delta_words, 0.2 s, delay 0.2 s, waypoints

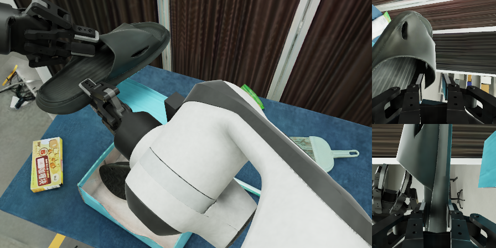R -159 458 350, -70 8 71, 5 100 -7, 25. L -166 394 408, 91 39 16, 39 -92 4, 26. Camera 859, 0 84 54, 100 0 0

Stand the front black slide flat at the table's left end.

R right 0 tipaway 0 close 25 L right 14 down 7 away 4 tipaway 1 cw 2 close 1
